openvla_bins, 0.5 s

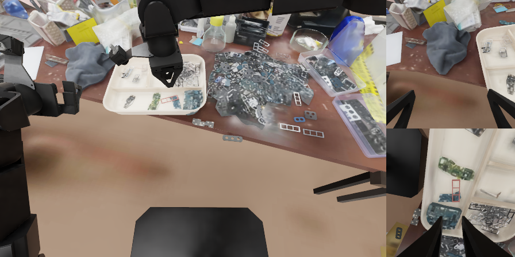R -61 -123 433, 1 48 88, -24 -85 47, 26. L -321 -96 400, -9 -45 89, 99 7 14, 99. Base. Camera 408, 0 -50 -87

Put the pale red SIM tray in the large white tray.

140 131 108 127 126 128 68 128 128 128 128 128 128 252 128 128 128
